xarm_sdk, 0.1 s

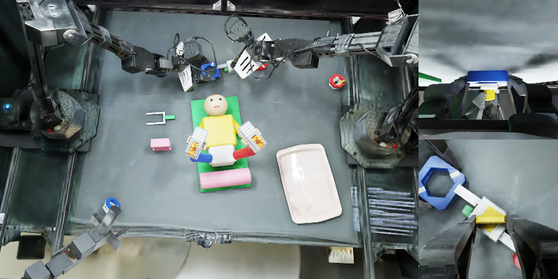R 217 -45 41, 34 47 -82, 80 -60 -1, 29. L 195 35 13, 22 -83 -51, 97 25 1, 53. Camera -292 25 909, 28 0 -96, 5 -100 1
right.set_servo_cartesian([217.3, -45.5, 41.4, -179.1, -35.2, 52.4])
right.set_gripper_position(349)
left.set_servo_cartesian([195.5, 35.3, 12.5, 178.8, 59.4, 103.6])
left.set_gripper_position(642)

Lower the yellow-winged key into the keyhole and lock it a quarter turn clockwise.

right.set_servo_cartesian([215.9, -46.1, 37.0, -180.2, -34.7, 48.1])
right.set_gripper_position(0)
left.set_servo_cartesian([193.0, 33.4, 14.1, 179.0, 59.5, 103.6])
left.set_gripper_position(147)
